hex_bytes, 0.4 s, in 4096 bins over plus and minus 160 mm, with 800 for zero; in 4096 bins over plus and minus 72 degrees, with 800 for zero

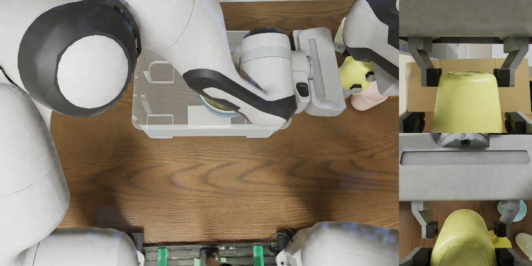R 353 595 359, 0 100 0, -3 0 100, 58. L 337 637 360, 100 1 5, 5 -1 -100, 77. Camera 891, 1 95 32, 100 -1 0

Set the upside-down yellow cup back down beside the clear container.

80080080080080080052B7FC7FC364800800800001
